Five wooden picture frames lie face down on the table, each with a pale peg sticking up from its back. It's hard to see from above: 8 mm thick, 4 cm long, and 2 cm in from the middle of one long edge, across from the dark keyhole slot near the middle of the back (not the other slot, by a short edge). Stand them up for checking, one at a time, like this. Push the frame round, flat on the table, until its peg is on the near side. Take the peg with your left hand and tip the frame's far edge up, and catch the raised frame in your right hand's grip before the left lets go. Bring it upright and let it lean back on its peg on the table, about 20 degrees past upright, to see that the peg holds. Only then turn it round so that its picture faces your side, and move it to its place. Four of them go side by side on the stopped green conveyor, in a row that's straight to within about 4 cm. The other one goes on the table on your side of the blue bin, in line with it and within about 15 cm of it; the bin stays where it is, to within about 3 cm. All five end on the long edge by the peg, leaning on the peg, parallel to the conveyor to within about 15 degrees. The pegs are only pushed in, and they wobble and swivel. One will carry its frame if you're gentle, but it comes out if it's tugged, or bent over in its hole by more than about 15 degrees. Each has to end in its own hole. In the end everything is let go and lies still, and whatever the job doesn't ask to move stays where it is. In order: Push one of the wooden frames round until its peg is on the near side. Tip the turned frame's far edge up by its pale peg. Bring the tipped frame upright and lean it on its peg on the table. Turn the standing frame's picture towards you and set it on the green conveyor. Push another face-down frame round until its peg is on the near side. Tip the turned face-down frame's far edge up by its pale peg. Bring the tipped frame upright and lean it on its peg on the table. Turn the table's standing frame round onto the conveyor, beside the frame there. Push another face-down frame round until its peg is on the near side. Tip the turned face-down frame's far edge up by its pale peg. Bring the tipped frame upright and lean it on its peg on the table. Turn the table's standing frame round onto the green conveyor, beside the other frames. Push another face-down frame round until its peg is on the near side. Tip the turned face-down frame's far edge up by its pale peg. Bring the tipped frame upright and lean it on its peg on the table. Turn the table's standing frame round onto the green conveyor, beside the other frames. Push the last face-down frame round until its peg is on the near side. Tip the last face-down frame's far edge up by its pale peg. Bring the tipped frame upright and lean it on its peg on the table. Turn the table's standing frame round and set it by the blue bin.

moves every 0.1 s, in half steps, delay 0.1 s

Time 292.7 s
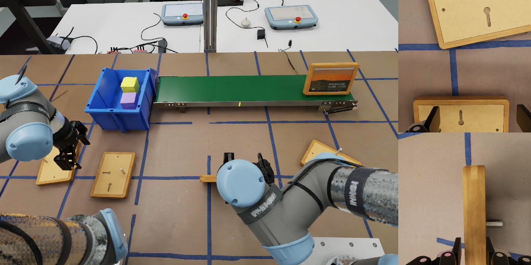C556 R514664319501592538499538408037 L396665339500600500504500600088

hold
hold
hold
hold
hold
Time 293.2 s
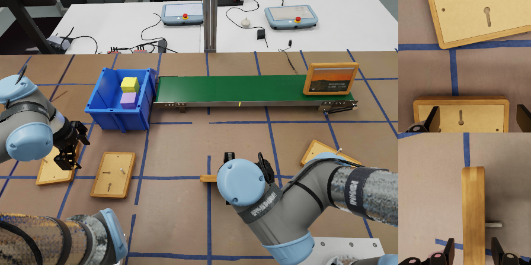C556 R515664319501593537499537407045 L396665339500600500504500600088

hold
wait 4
R498500498502500500460
R500500498502500500460
R500500498502500500460
R500502496
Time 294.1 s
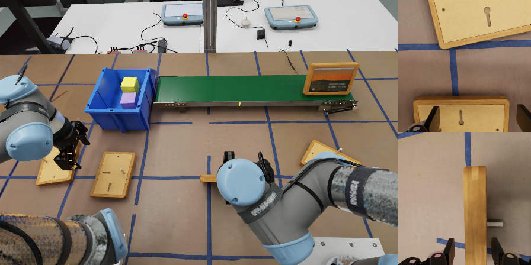C556 R514664319501593538498538407038 L396665339500600500505500600088

R502502496500500500469
R500500498498500500478
R500474498498500500478
R500448498498500500478
R506404508496492496490
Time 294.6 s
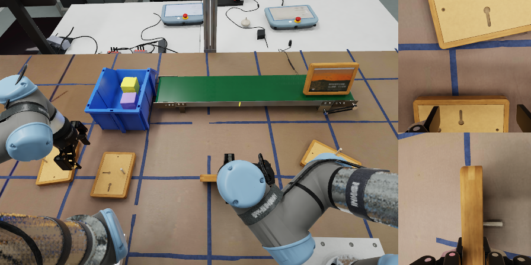C556 R515663318501593538499538407022 L396665339500600501505499600088

R510368518496482494490
R532356542488452482490
R550354562480422474490
R570384582472392468490
R562418572476404472490
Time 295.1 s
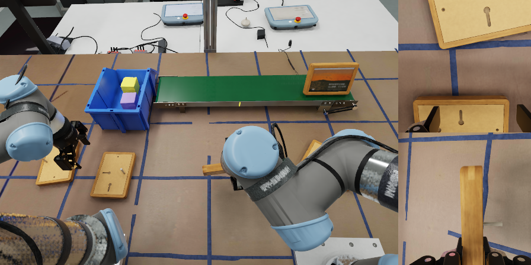C556 R518646322501594533517532407022 L396665339500600501505499600088

R572444584472390472490
R556466566478412480490
R564478578476396480490
R550488562480418486490
R564492578476396484490
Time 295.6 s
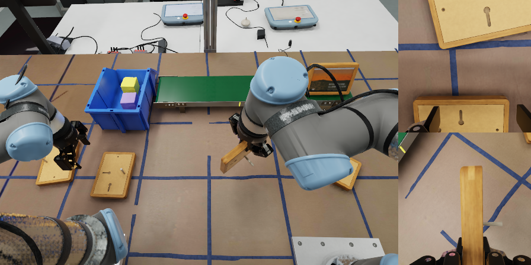C556 R528638333501598520566515426022 L396665339500600501505499600088

R574496590472380486490
R564496578476398490490
R574496590472380492490
R584496600468366498490
R594496614464348502490
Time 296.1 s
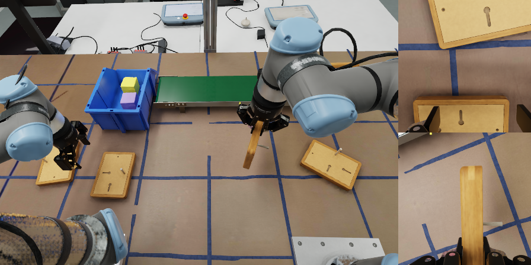C556 R538638344500600506596501471022 L396665339500600501505499600088

R602496628462334508490
R610498642460324516490
R616498678458314526490
R624498714456306534490
R628498760454302542490
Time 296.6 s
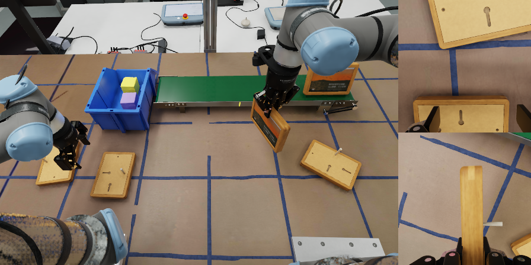C556 R551637361500599488591505542022 L396665339500600501505499600088

R632500800454302550490
R622504808458322550490
R610512806462342550490
R588520760470378542490
R564526702478412532490
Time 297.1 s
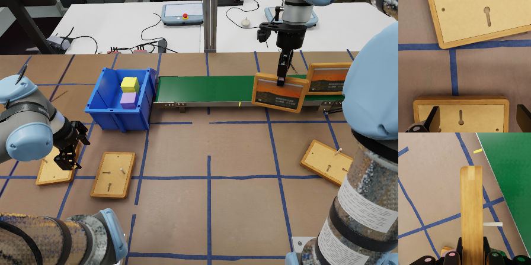C556 R565636395500595469534529590022 L396665339500600501505499600088

R542524630486446522490
R524518574492472512490
R512510538496486506490
R508504518498494502490
R504502510
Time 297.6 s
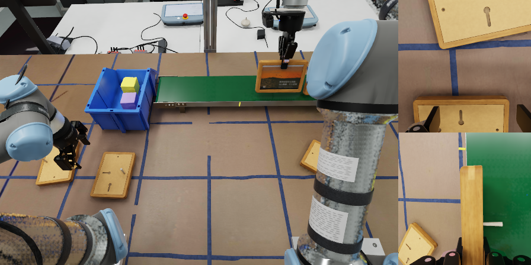C556 R571639415499592462503538592022 L396665339500600501505499600088

R504500504
R502500502
R502500502
hold
hold
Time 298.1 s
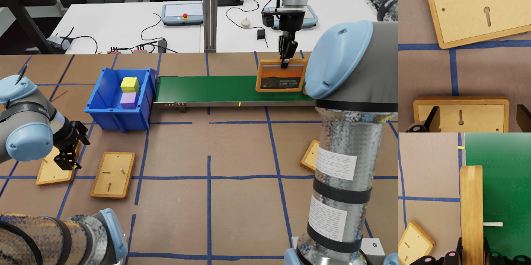C556 R571639416500592462502538592022 L396665339500600501505499600088

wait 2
R500504498
R500508498
R500518498
R500524498
R500524500 L500502500
R500522500
R500516500 L500530500
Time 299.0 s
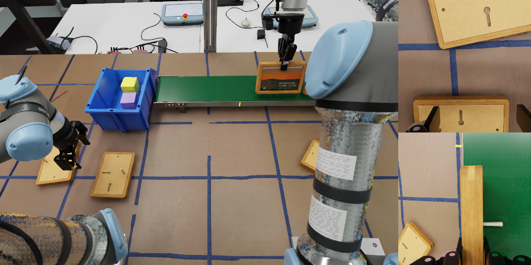C556 R571642416500592461502539592022 L396665339500600501505499600088

R500510500 L500558498
R500506500500500500523 L500596498
R500502500500500500523 L500626498
R500500500500500500523 L500626498
R500498500500500500523 L502618498
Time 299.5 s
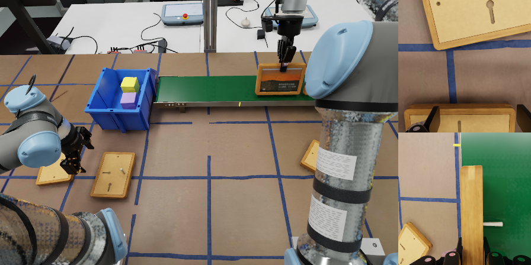C556 R571644416500592462502538592026 L396675339500600501505499600088

R500474510500500500516 L510586496
R500450520 L520558496
R500426526 L550534488500486500500
R500412530 L578518482500472500500
R498422490 L608508476500452500500
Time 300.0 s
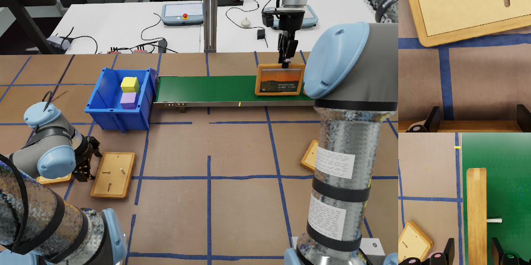C556 R571639418500592462502538592045 L398687339500600501503499600088

R498434450 L632504474500436500500
R496450406 L648500482500424500500
R496456376 L658500488500418500500
R498468390 L662500502500414500500
R498478412 L662500514500414500500
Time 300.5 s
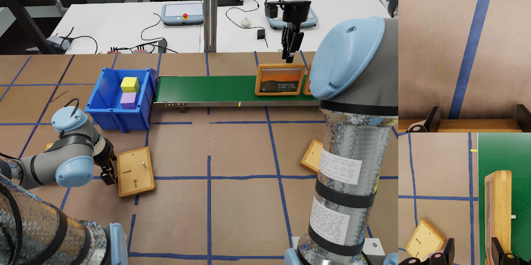C556 R571629410500592461502539592045 L418688336500600500471500596088

R498488444 L658500542500432500500
R500492468 L652500564500452500500
R500494484 L642500584500484500500
R500496492 L630500598500510500500
R500496496 L620500606500542500500
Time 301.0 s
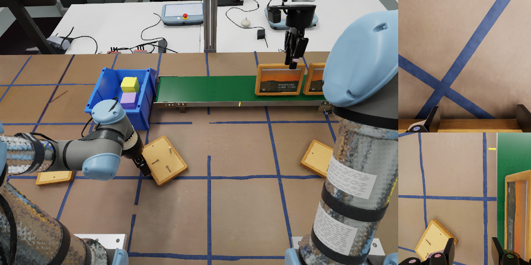C556 R571628402500592461502539592045 L441688343500600500443500582088

L612500610500566500500
L612500606500584500500
L616500602500596500500
L624502590500600500500
L630502578500604500500
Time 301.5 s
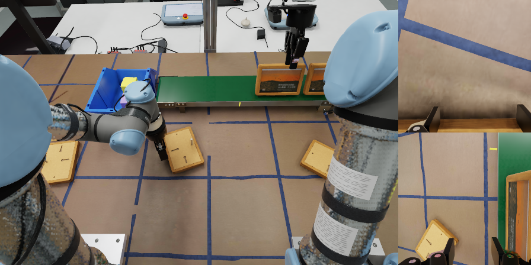C556 R571627401500592462502538592045 L458688359500600501473500596088

L638502562500604500500
L644500548500604500500
L648500530500604500500
L650500516500604500500
L650500498500606500500
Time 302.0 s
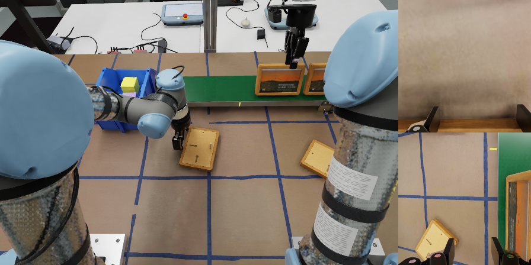C556 R571627401500592462502538592045 L479688368500600501527499596088

R500500498 L650502484500606500500
R498500474498498498500 L646502466500606500500
R496500450494498496500 L644502452500604500500
R492500398488496494500 L636500436500604500500
R486500356484494490500 L630500422500604502500
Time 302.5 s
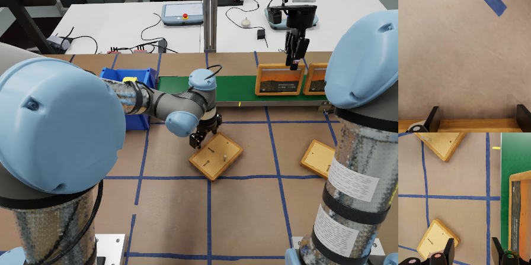C556 R571627399500592461502539592045 L501688365501600500573499568088

R484500318478492488500 L618500408500604502500
R482500292476492484500 L608500396500604502500
R480508278474490484500 L590502396500596500500
R480516270472490482500 L574502398498588500500
R482556288474490484516 L550500420498564500500
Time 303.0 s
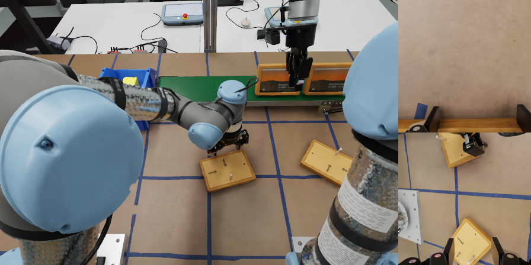C556 R569627373508587451501549587045 L519688352500600500598500521088

R484596308476492486516 L530498438498542500500
R488630356484494490516 L516474464500524500500
R492652398488496492515 L508448484500512500500
R496628436494498496500 L502442486
R498600464 L498442484496502500500
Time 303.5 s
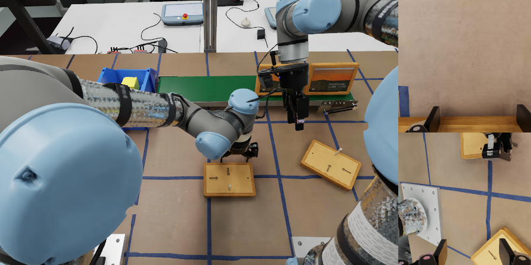C556 R566641347515580443502558582062 L524686344500600499600500499088

R498564480 L492456458490502500500
R498538490 L486470430484500500500
R500520494 L480482402478500500500
R500510496 L474490380474500500500
R500506498 L470494370472500500469
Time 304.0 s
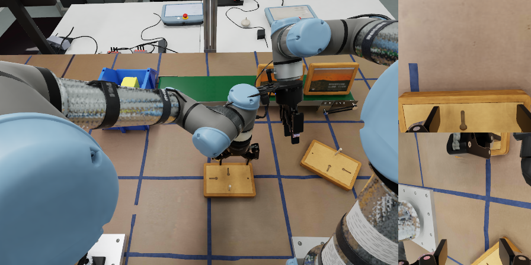C556 R566651344516580442502558581061 L522680336500600493600500498088

R500504498 L470496366470500500469
L474496386474500500469
L478496406478500500490
L486496438486500500483
L492498462492500500500
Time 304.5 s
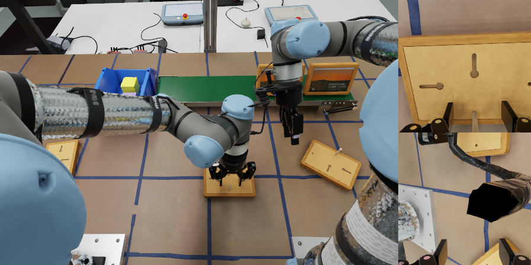C556 R566652343516580442502559581061 L518680319500598480600500498058

L496498480
L498498490
L498498494
L500498496
hold
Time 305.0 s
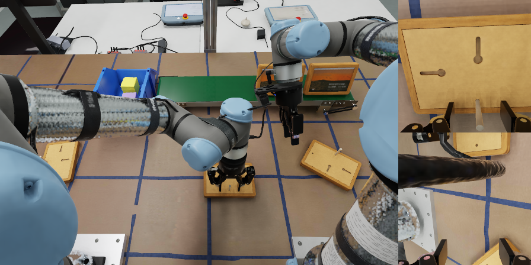C556 R566652343516580442502559581061 L517680315500597477600500498057

hold
hold
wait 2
L500500500500498500460
L502500498500498500460
L502500498500498500460
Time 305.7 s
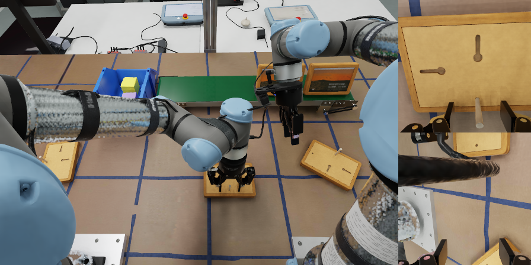C556 R566652343516580442502559581061 L517679315500597477600500498057

hold
L502500500500498500460
L500500500500500500472
L500500500500500500484
L500500500500500500483
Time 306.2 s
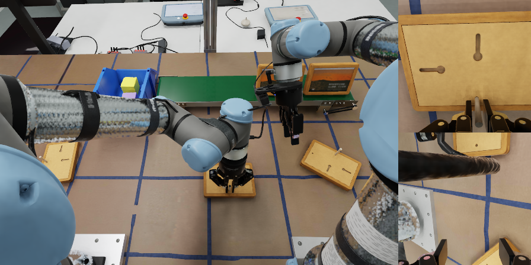C556 R566652344516580442502559581061 L517679314500597477600500499012

L500500500502500500493
L500500500504500500493
L500496496514500500493
L500492494522500500493
L500486490536500500493
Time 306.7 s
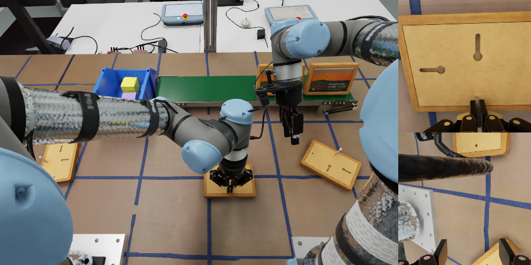C556 R566652344516580442502559581061 L518679314500598479600500499007

L500480488546500500493
L500474484554500500493
L500472482560500500493
R496500498 L500472482564500500493
R490502498 L500476480564500498493
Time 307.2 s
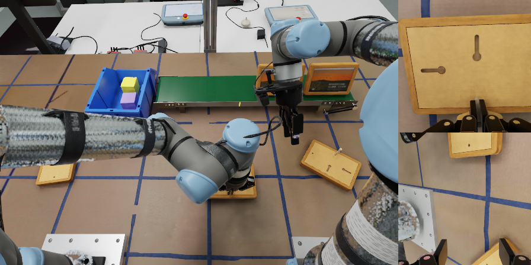C556 R566652344516580442502559581061 L518677312500600503600500499007

R462506490496500500500 L500482480566500498493
R436508482 L498486480566500498493
R394514470492498500500 L498494480566500498493
R360520462490498500500 L498500480566500498493
R334524454488498500500 L498508480564500500493
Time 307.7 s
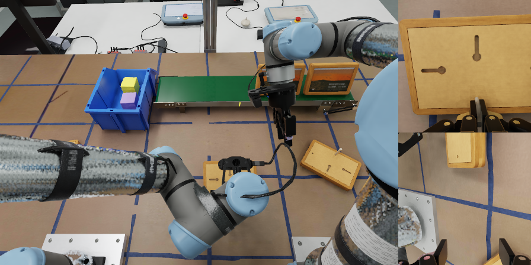C556 R559652342516579441502560580061 L518674309501593537600500499007

R318526450488498500500 L498512482560500500493
R314526448488498500500 L498516484550500500493
R314526446488500500500 L498516488542500500493
R340522454490500500500 L498516492528500500493
R366520460490500500500 L500512494518498500493
